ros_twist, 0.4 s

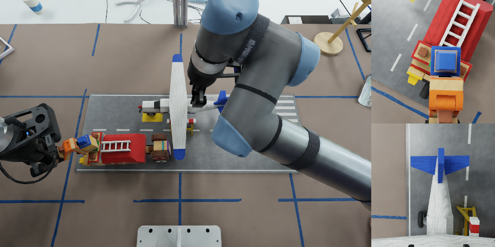R 510 -49 190, 10 13 -99, -100 -1 -10, 61. L 326 330 179, 0 -2 -100, -89 -45 1, 31. Camera 226 -18 691, 35 -1 -94, -1 -100 1

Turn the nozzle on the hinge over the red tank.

right_twist: {linear: {x: 0.000, y: 0.000, z: 0.000}, angular: {x: 0.00, y: 0.00, z: 0.00}}
right_gripper: {position: 0.062}
left_twist: {linear: {x: -0.058, y: -0.080, z: -0.001}, angular: {x: 0.00, y: 0.00, z: 1.21}}
left_gripper: {position: 0.000}
